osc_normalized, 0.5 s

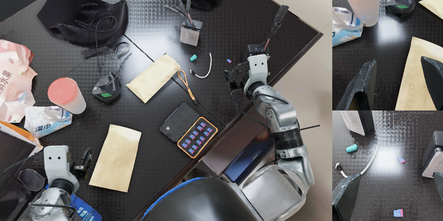R 284 -385 86, 83 -28 -48, -34 -94 -4, 80. L 305 141 119, 67 -45 -59, -52 -85 6, 46. Camera 85 13 722, 30 -19 -93, -54 -84 0

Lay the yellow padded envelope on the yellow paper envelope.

[0.094, 0.126, 0.007, 0.055, 0.022, 0.085, -1.00, 0.081, -0.163, -0.050, -0.003, -0.009, -0.065, 0.13]
